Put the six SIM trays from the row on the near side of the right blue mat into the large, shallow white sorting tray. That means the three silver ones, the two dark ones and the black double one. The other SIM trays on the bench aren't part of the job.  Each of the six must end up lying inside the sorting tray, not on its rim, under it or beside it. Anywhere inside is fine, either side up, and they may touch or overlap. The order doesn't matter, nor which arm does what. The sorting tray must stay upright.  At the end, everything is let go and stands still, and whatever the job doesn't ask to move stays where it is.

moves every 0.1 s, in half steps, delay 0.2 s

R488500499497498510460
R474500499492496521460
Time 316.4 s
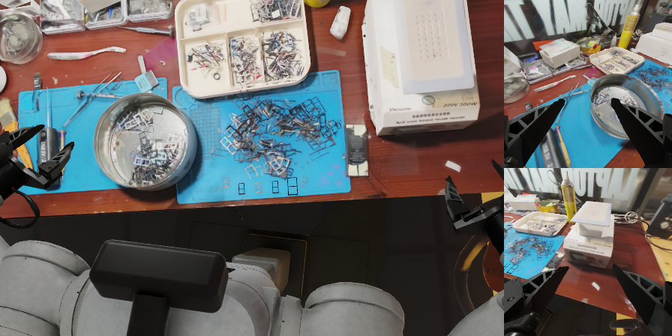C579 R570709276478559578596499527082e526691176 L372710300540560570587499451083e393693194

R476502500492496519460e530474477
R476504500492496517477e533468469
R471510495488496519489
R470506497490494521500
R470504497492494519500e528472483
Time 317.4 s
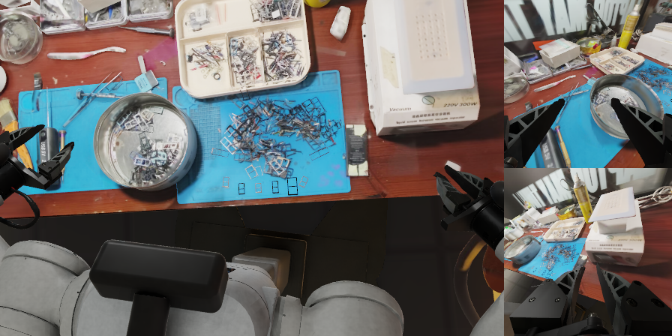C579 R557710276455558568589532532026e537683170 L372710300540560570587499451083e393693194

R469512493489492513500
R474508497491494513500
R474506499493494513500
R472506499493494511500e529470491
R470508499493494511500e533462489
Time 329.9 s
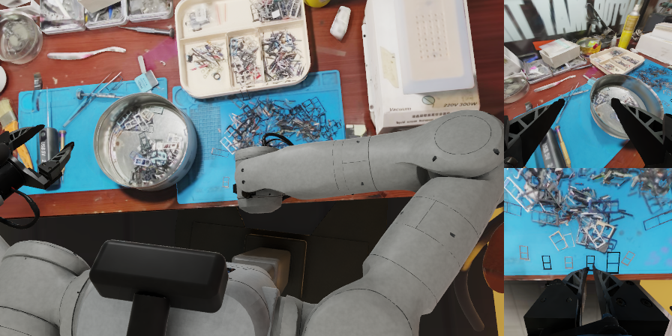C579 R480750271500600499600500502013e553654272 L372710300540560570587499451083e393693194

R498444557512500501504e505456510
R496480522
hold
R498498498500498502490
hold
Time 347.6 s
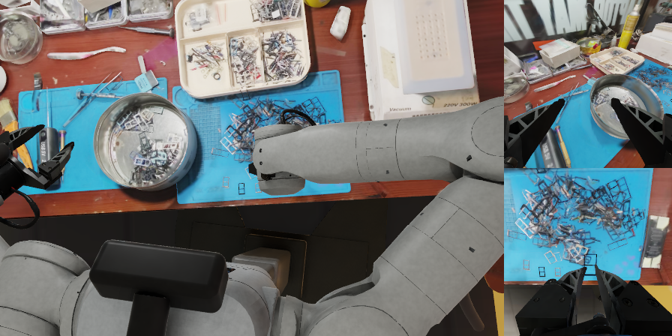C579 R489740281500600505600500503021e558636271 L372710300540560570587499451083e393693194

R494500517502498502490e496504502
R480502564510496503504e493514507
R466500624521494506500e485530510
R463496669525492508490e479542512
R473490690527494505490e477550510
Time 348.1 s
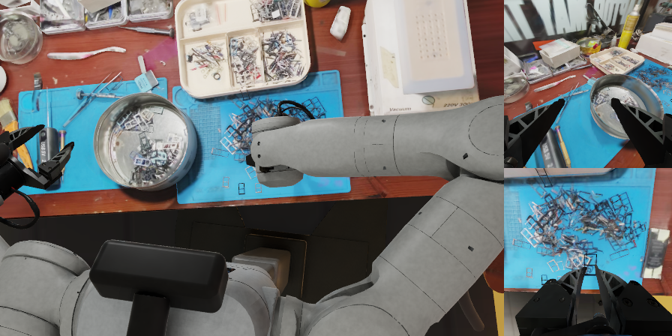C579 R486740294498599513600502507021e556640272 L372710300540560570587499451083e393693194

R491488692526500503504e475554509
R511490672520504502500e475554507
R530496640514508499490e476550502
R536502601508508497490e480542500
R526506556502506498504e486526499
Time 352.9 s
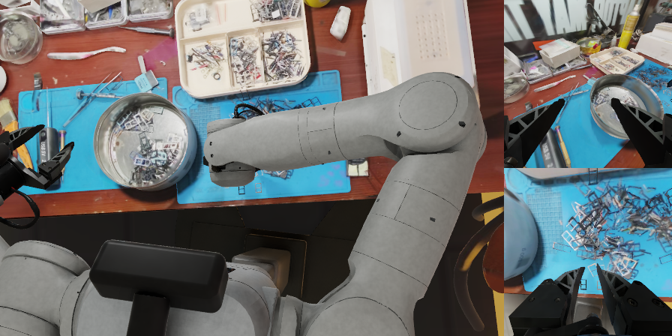C579 R466744279495600504600504500027e540643282 L372710300540560570587499451083e393693194

R512502475e494494503
R504500496
hold
hold
hold
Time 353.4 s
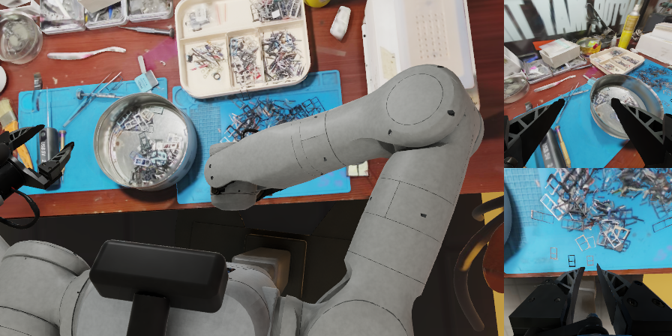C579 R470745272500600500600500499027e537641283 L372710300540560570587499451083e393693194

R500512498500498500500
R500524498500496500500
R500532496500496500500
R500528498500496500500e503534494
R500522498e507534491
R498518498
R498510500500500500481
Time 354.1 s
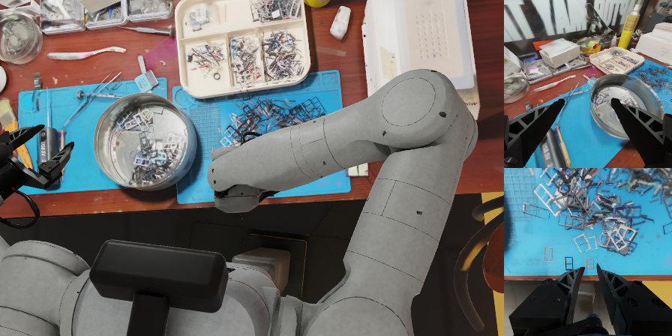C579 R470750271500600500600500503027e537644283 L372710300540560570587499451083e393693194

R498504500500500500481
R502502500500500500490
hold
hold
hold
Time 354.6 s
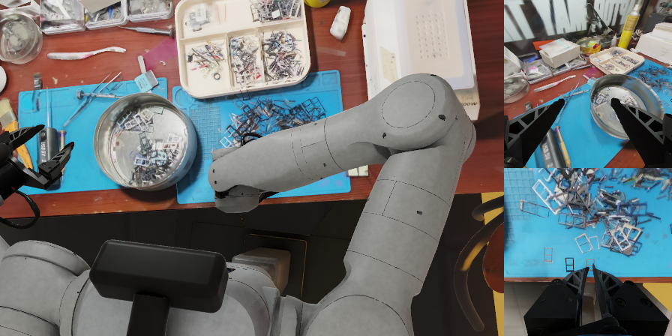C579 R469752271500600500600500503012e538645282 L372710300540560570587499451083e393693194

R502488502500500500504
R502474504
R506444538506500499500
R507422572512498501490e535460490
R504446556510500503490e527478491
R496480519504500504504
R496496500
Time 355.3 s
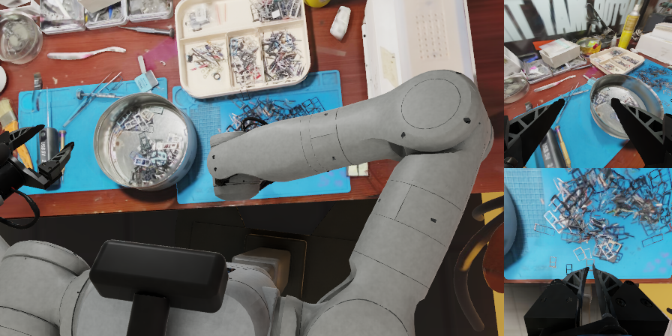C579 R472741279501600504600499503012e541641282 L372710300540560570587499451083e393693194

R498496502
R498498500
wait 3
R494500517502500502500e498502500
R484500562509500505500e500508500
R478502621519498508500e502516498
R484500664525498510500e504522496
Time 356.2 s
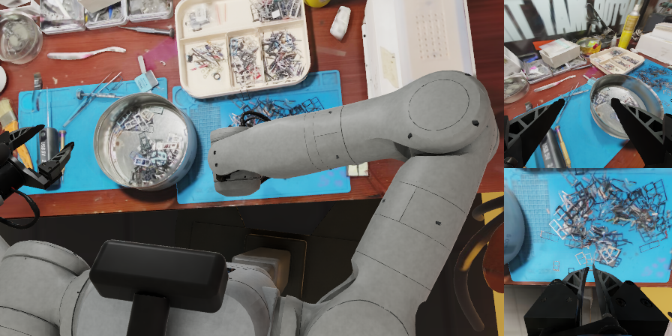C579 R470740285498600508600502505012e543641281 L372710300540560570587499451083e393693194

R505496686525500508500e507524493
R531492692524502502500e507526493
R556492677522504498500e505526491
R569496646516504494500e505524491
R571500607509506493500e503518494
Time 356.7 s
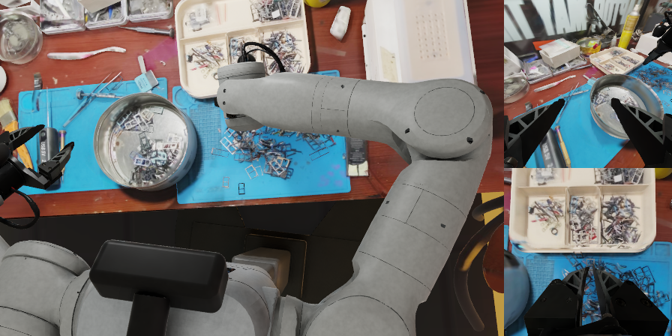C579 R473738330494595529600504509012e544646280 L372710300540560570587499451083e393693194

R549500563506504495500e502512496
R523500526e502506498
R502502504
R500502500
hold
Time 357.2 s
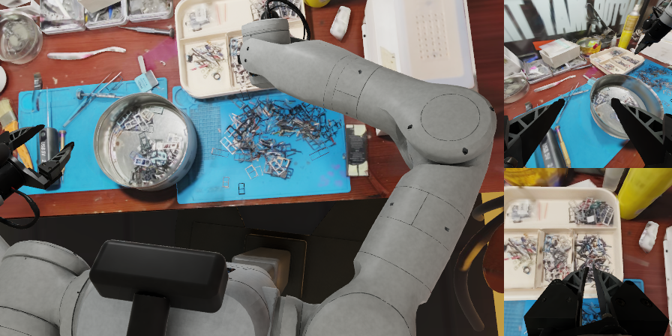C579 R483738345498594534600500507012e544649279 L372710300540560570587499451083e393693194

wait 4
R498512502
R498524504
R498530504
R500532504
R500532504
R500526502
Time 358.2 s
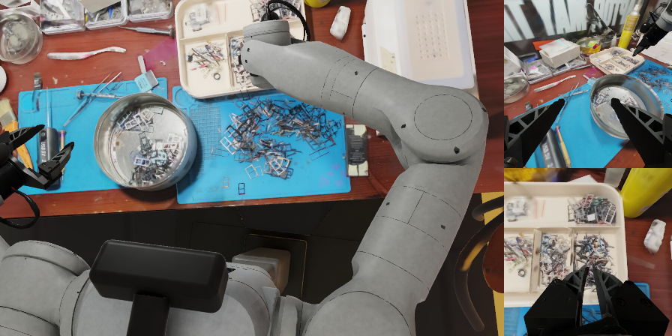C579 R483742346497594534600500507012e543651279 L372710300540560570587499451083e393693194

R500522502
R500520502
R502514500500502500514
R500506498500502500514
R500502500500500498509
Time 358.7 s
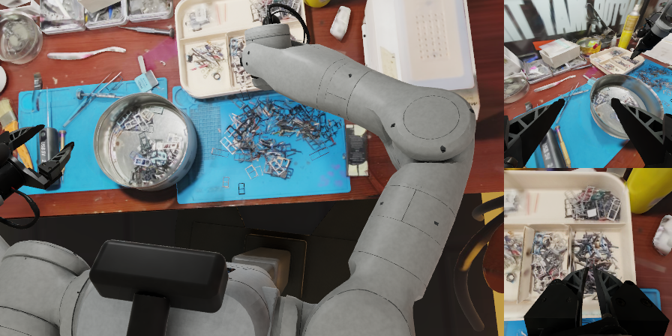C579 R483748347497594534600500507016e541653279 L372710300540560570587499451083e393693194

hold
hold
hold
R501484494
R501468488
R495438474
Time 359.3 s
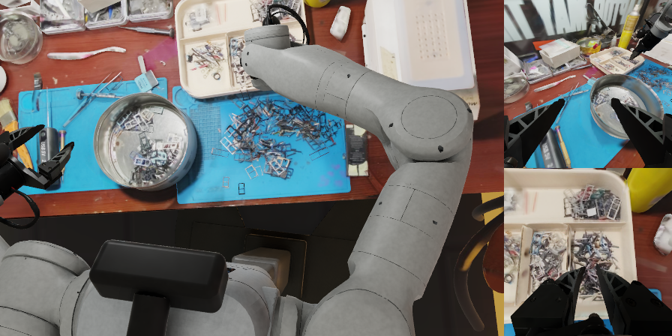C579 R483748346499594534600499506025e542652279 L372710300540560570587499451083e393693194

R488416461
R487442475
R491478493
hold
hold
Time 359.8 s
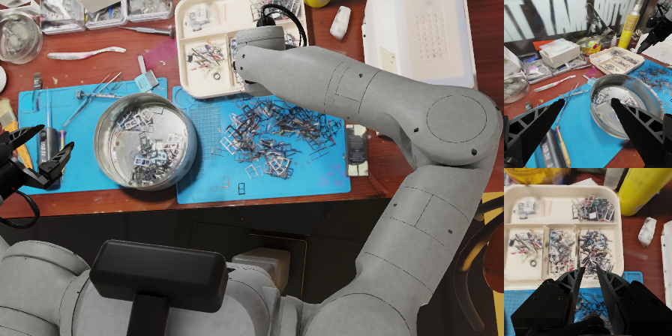C579 R482736340498594534600499507025e546648278 L372710300540560570587499451083e393693194

hold
R485502489498500502500e498498502
R447508453493498509500e487494509
R406516401487496511500e472488517
R386522351479496512500e458484524
R397528313473496507500e448480525
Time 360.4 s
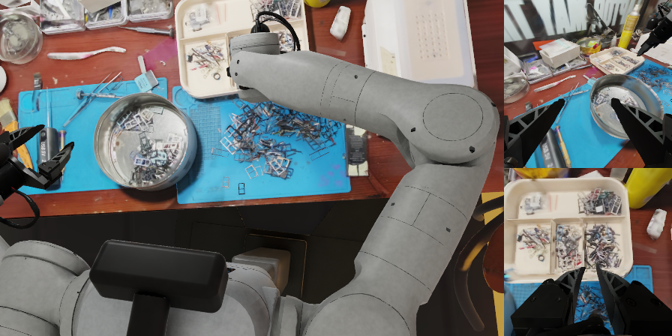C579 R472737331493595530600505506025e543646280 L372710300540560570587499451083e393693194

R429530296472498499500e444478526
R469528296471500491500e446478522
R506522317475502487500e453478517
R524514359480502484500e463482512
R523508413489500487500e475488507
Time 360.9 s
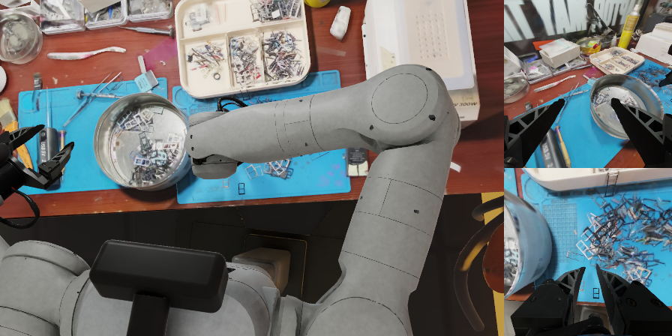C579 R457744282495600505600505501025e532642285 L372710300540560570587499451083e393693194

R511502467497498494500e490494503
R503500494
hold
hold
hold
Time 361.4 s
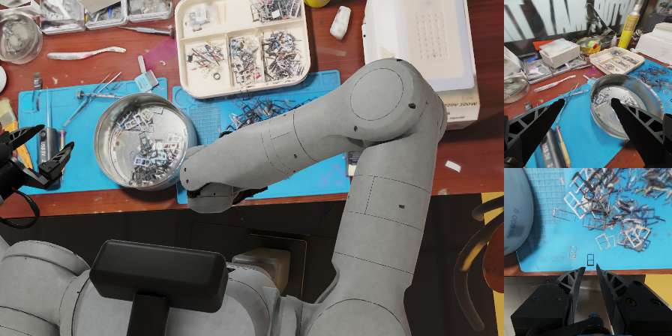C579 R460745271500600500600500501025e527641286 L372710300540560570587499451083e393693194

R500512500
R500524500
R500532498498498500500e511546491
R500528498e515550488
R497522494
R496516498
R498510500500500502482
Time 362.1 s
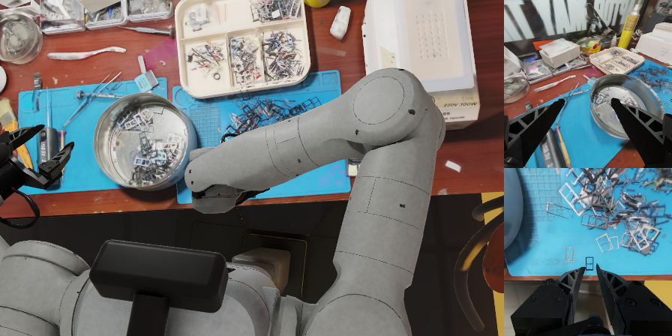C579 R460750271501600500600499502025e528647285 L372710300540560570587499451083e393693194

R498504500500500500482e506514495
R502502500500500498491e506512495
R502502498500500500495
R502502498500500500495
R502502498498500500495
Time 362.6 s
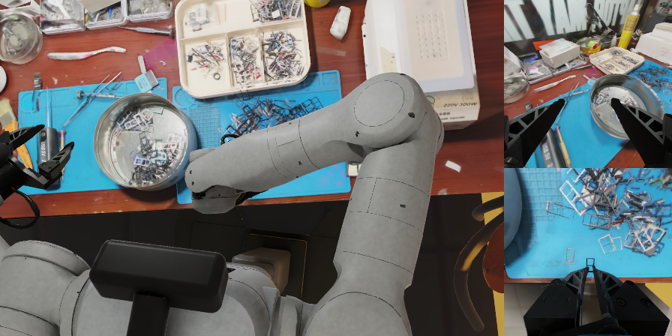C579 R460752271500600500600500503013e529650284 L372710300540560570587499451083e393693194

R502488500
R502474502
R506444540508500501490
R515424571514498501490e542460494
R509446553510500501504e532478495
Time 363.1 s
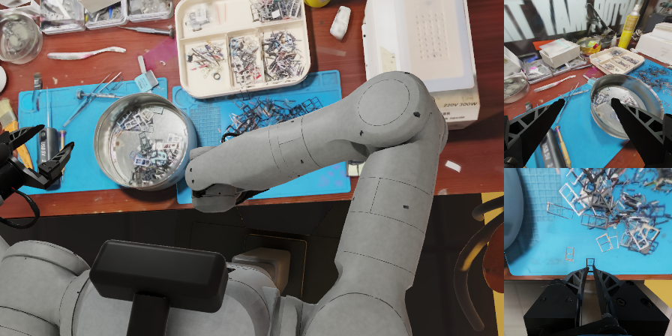C579 R461747273501600501600499503013e531648284 L372710300540560570587499451083e393693194

R498482516
R498498498500500502490
hold
R498498500500500500504
hold
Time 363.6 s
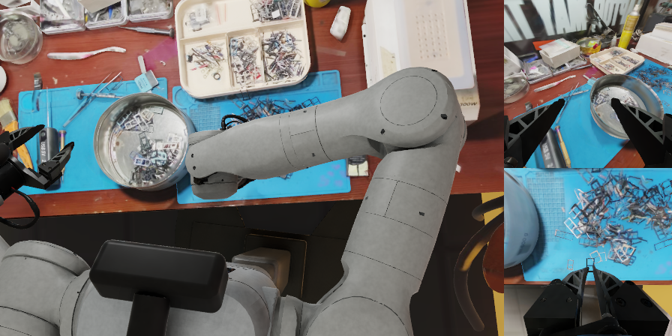C579 R463740280500600505600500503013e535644284 L372710300540560570587499451083e393693194

R498498502500500500490
hold
R500500500500500500504
hold
R494500521502500502490e502502500
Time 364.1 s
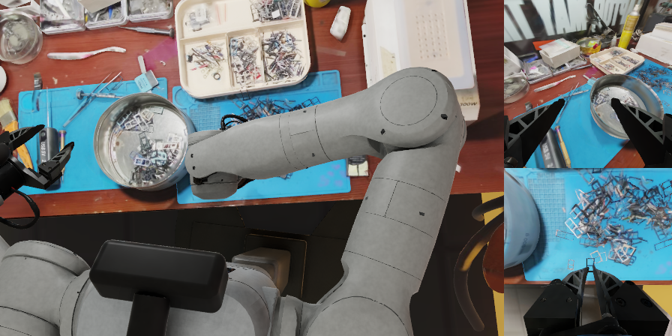C579 R462740280500600505600500503013e535644284 L372710300540560570587499451083e393693194

R481502572511498507490e506508497
R474500639520498514504e512514495
R487496688525498513500e515518490
R518492717529500509490e517522490
R554492718526502503490e517526488
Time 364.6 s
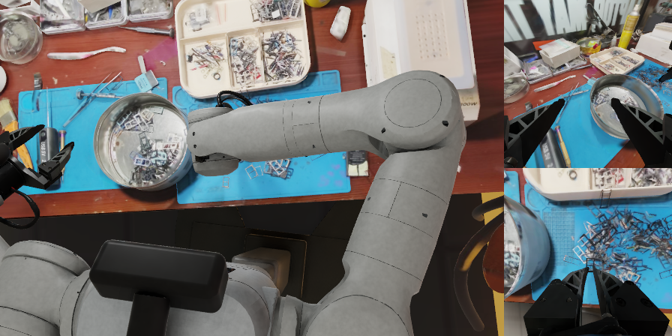C579 R458740305492598517600507507013e536646283 L372710300540560570587499451083e393693194

R590496696522504496504e517526488
R608500658515506490500e513522489
R602504610507506489490e509518491
R569504563503504494490e506512495
R528502523500502498504e502504498
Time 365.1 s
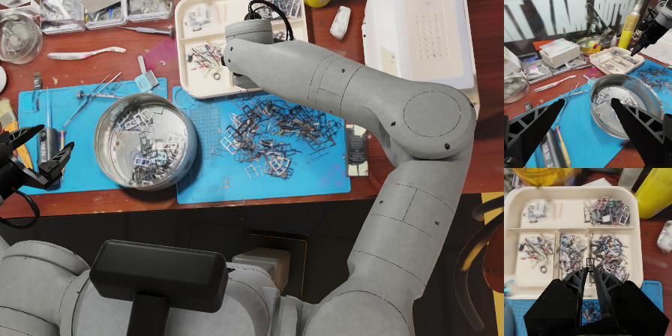C579 R479739349497594534600501508013e540651280 L372710300540560570587499451083e393693194

R504500504
R498500500500500500490
hold
R498500500500500500504
hold
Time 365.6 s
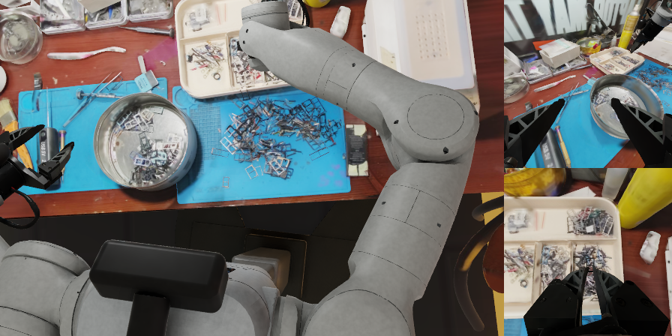C579 R483739352498594534600500506013e540652280 L372710300540560570587499451083e393693194

R498510502500500500490
R498522504
R498532504500500500504
R500534504
R500532504500500500490
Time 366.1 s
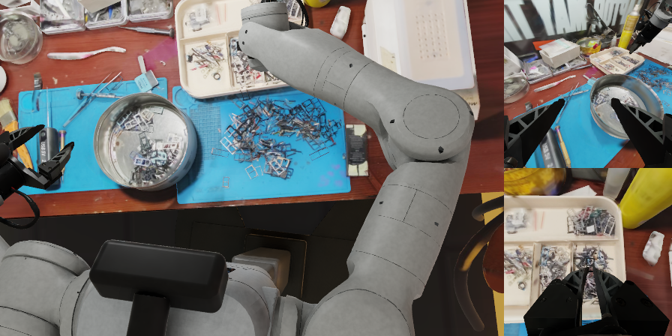C579 R482742353498594534600500507013e539654280 L372710300540560570587499451083e393693194

R500520504
R500518502500500500504
R500518504
R500514500500500500514
R500506500500500500513
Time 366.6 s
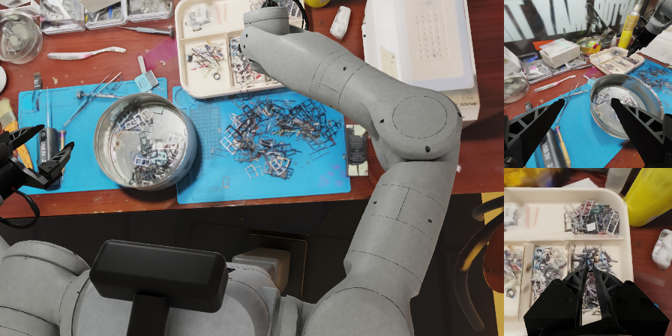C579 R482747354498594534600500507013e537656280 L372710300540560570587499451083e393693194

R500502500500500500509
hold
hold
hold
R499486494
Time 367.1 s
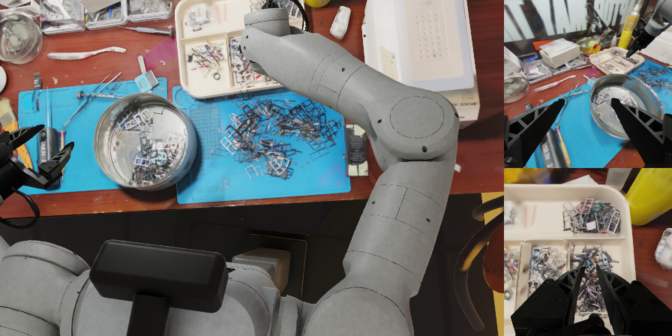C579 R482748354498594534600500506025e538656280 L372710300540560570587499451083e393693194

R499468490
R495436474
R488414461
R487442475
R491478495
hold
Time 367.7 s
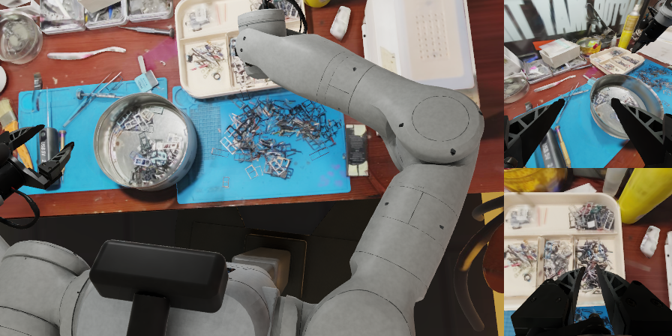C579 R481737348498594534600500506025e542652279 L372710300540560570587499451083e393693194

hold
R489500493e496498502
R457502468497500506500e489496507
R413508432491500513500e477494512
R387514397487502513500e466492518
R384520363481504512500e456492521
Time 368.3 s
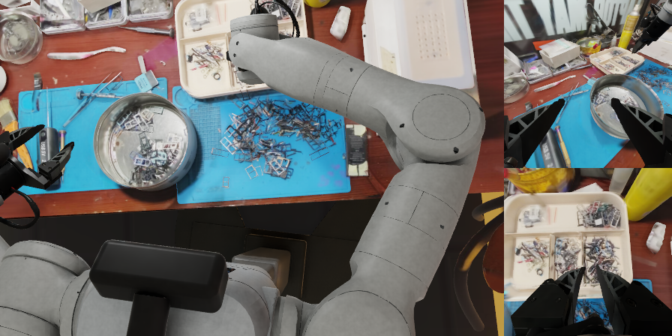C579 R475736343495594533600504505025e541651280 L372710300540560570587499451083e393693194

R395524336477506508500e454488519
R422524321474508501500e452488519
R451524314473508495500e451486517
R482520325475508488500e455486515
R509516348478506484500e461488510
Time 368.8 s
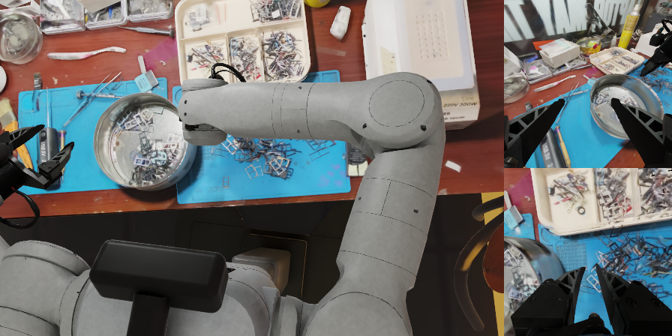C579 R449742300490599512599511493025e529648285 L372710300540560570587499451083e393693194

R516510384484504485500e471490507
R517506430491502491500e482494504
R509502473e494496503
R504500496
hold
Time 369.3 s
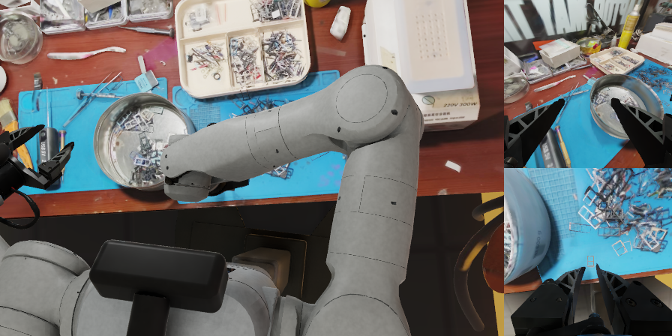C579 R451745275500600500599500488025e522647286 L372710300540560570587499451083e393693194

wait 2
R498512498
R498524498
R498530500e505548489
R498526500500498498500e511552485
R497522494
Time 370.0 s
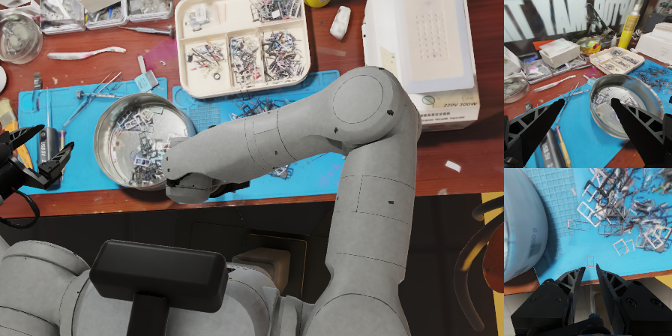C579 R451748276500600501599500489025e522649286 L372710300540560570587499451083e393693194

R498518500
R500510502500500502482
R500504500500500500482e508512495
R506504499500500498491e506512495
R504504498498502500495
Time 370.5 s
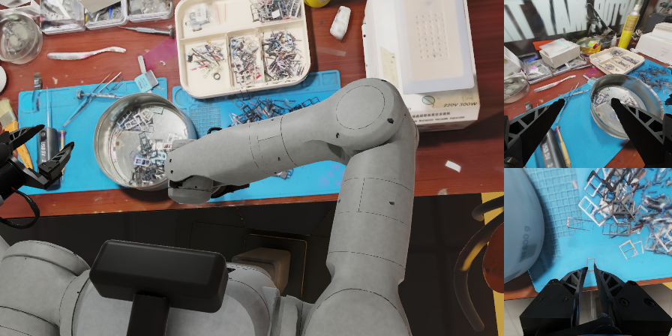C579 R450751275500600501599500489013e523655284 L372710300540560570587499451083e393693194

R504502500498502500495
R504502500500500498495
R504488502
R504476504
R514444537506498501490
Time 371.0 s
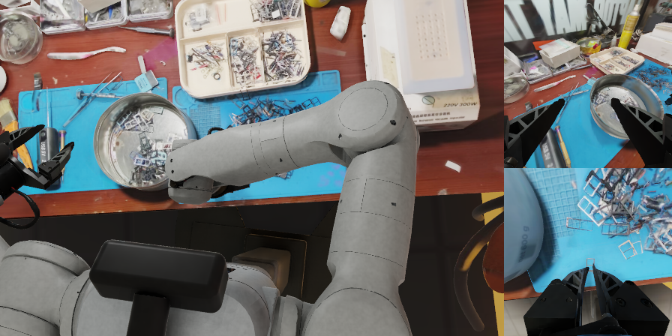C579 R451751275501600500599499489013e524654284 L372710300540560570587499451083e393693194

R527422568512494501490
R519446552510496501504
R504480518e512496499
R500498498500500500490e504508498
hold
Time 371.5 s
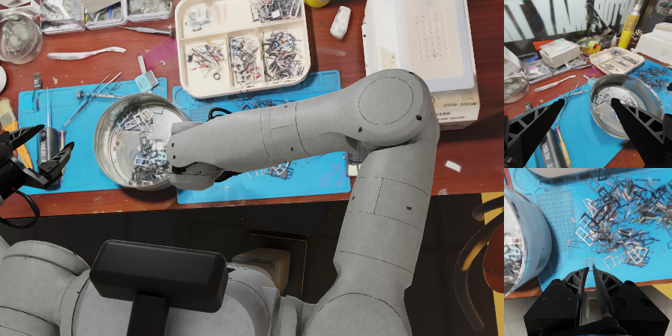C579 R455740284501600505600500491013e528648285 L372710300540560570587499451083e393693194

R498498500500500500504
hold
R498498500500500502490
hold
R500500502500500500504
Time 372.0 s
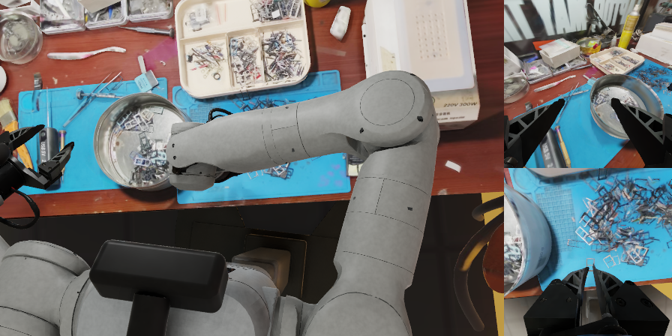C579 R455740283500600505600500491013e529649285 L372710300540560570587499451083e393693194

hold
R498500500500500500490
hold
R500500500500500500504
R497500514502500502500e502500500
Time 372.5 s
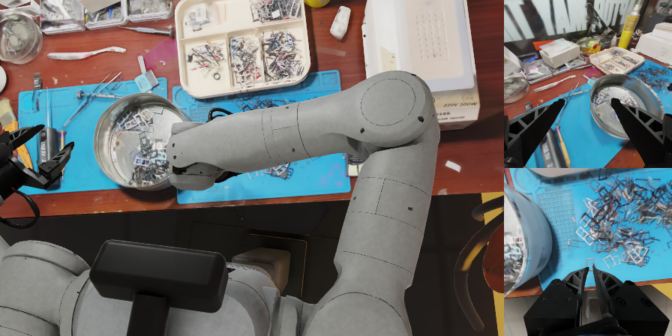C579 R454740283500600505600500491013e529649285 L372710300540560570587499451083e393693194

R494500555509498505490e508502497
R491500607515496511490e518504494
R501500649521496512504e525506491
R522496677525494512500e531508489
R551494686525494506490e535510486
